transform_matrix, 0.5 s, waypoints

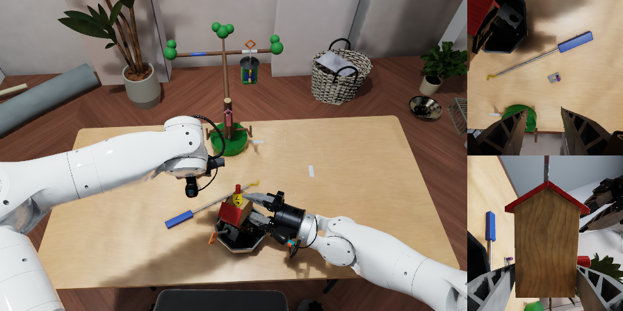R 417 -35 156, 41 91 -10, 35 -5 94, 50. L 476 95 222, 34 3 -94, -10 99 0, 32. Camera 5 -15 974, 57 1 -82, 1 -100 -1
right matrix: -0.845 0.348 0.406 0.417 0.415 -0.052 0.908 -0.035 0.337 0.936 -0.100 0.156; gripper: 0.050
left matrix: -0.935 -0.101 0.340 0.476 -0.096 0.995 0.032 0.095 -0.342 -0.003 -0.940 0.222; gripper: 0.032

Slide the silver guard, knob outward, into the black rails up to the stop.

right matrix: -0.639 0.537 0.551 0.380 0.560 -0.166 0.811 -0.101 0.527 0.827 -0.195 0.167; gripper: 0.009
left matrix: -0.885 -0.364 0.289 0.514 -0.345 0.931 0.114 0.118 -0.311 0.001 -0.950 0.142; gripper: 0.027
